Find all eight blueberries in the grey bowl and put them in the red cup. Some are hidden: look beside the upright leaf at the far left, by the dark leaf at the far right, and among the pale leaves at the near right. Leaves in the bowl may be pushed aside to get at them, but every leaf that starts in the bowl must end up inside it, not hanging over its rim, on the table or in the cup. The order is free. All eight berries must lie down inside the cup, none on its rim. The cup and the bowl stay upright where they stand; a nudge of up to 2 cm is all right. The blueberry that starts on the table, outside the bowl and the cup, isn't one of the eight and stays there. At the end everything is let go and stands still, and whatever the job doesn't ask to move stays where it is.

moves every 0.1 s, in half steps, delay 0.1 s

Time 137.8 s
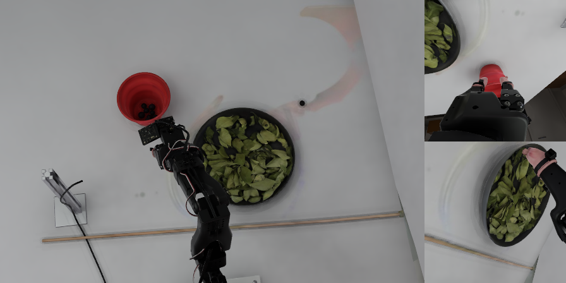C570 R469807358472585545594516529021

R511500485496500495500
R512498489
R512502487497502497500
R512500487497502497500
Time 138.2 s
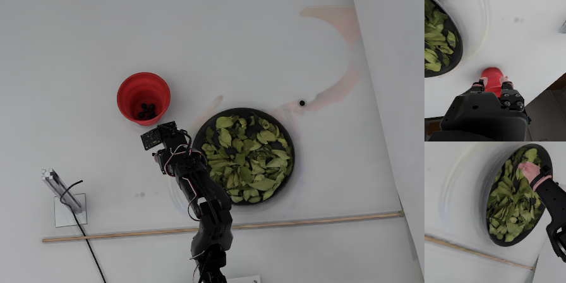C570 R471807356472585544594516529021

R511500488
R509500495
R507498499
R506500500
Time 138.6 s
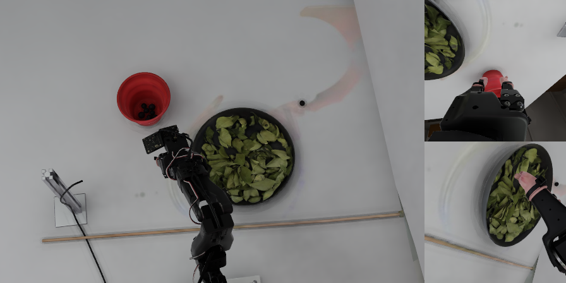C570 R472807354473586543595516528021

R506500500
R506500498
R504502499
R504500499
